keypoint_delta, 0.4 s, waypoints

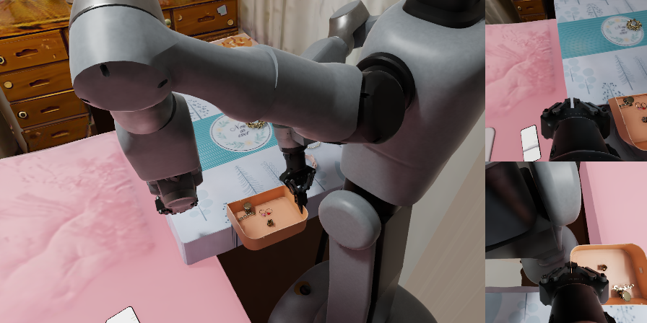R 156 842 661, 18 90 -40, -91 -1 -42, 2. L -160 792 620, -13 90 42, 96 0 30, 8. Camera 904, 0 71 71, 100 0 0

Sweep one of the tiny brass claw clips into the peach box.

R447505599496500502503501506 L500500500496500499505500501
